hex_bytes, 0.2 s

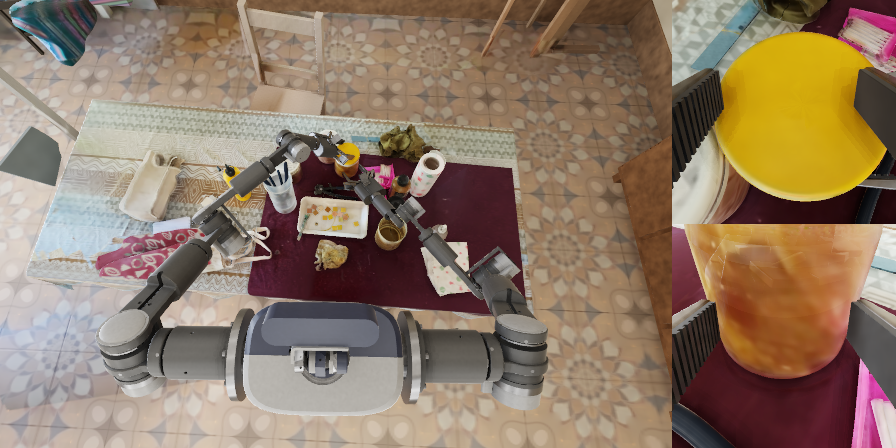R 71 1218 650, -41 44 80, 89 0 46, 67. L 52 1139 696, 60 73 33, 48 0 -87, 68. Camera 1271, 1 94 33, 100 -1 0

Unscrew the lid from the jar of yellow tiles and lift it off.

8008008008008008001E78057FE8038838067871A1
